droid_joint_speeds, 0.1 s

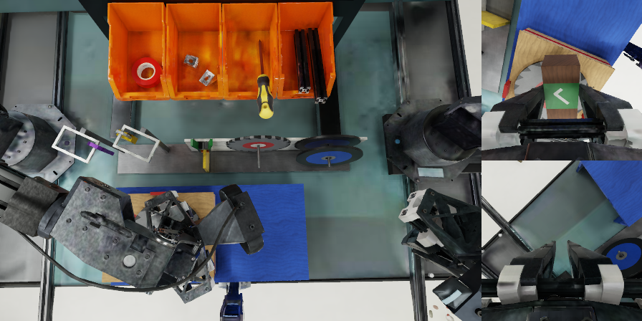R joints 49 -25 27 0 72 0, -211 -283 241, -20 17 -96, 65 76 0, 17. L joints -27 17 -10 1 83 -52, -201 77 183, 0 0 -100, -92 -40 0, 42. Camera -147 -6 682, 16 -2 -99, -2 -100 2

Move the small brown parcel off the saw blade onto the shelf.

[0.00, 0.00, 0.00, 0.00, 0.00, 0.00, 0.71, 0.14, 0.45, -0.69, 0.01, 0.26, -1.76, 1.00]
